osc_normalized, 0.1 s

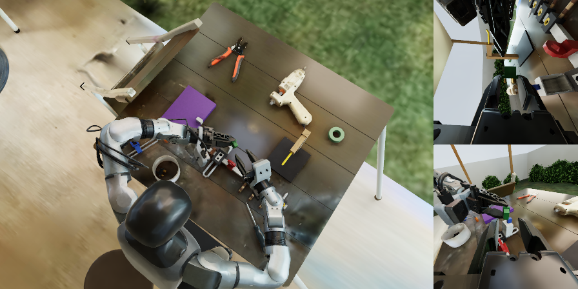R 335 -20 130, 40 91 -13, 88 -42 -21, 32. L 349 36 122, 52 -81 -25, -21 16 -96, 27. Camera 51 -151 1237, 23 19 -96, 61 -79 -1

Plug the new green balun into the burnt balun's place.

[0.000, 0.000, 0.000, 0.004, -0.006, 0.000, 0.23, 0.002, -0.005, 0.003, -0.010, -0.003, 0.001, 1.00]
